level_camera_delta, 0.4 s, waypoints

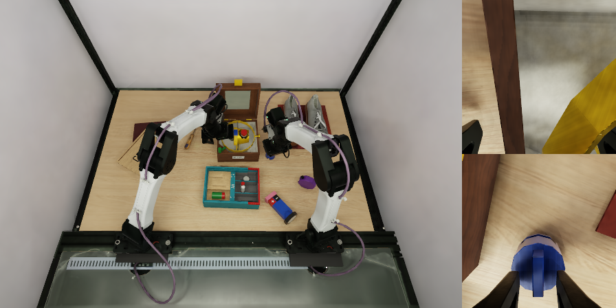R 182 914 545, -7 98 19, 95 0 31, 29. L -32 918 606, 31 95 9, 95 -31 0, 89. Camera 961, 1 86 50, 100 -1 0

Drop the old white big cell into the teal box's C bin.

R476420512507478503509 L500500500500501500501
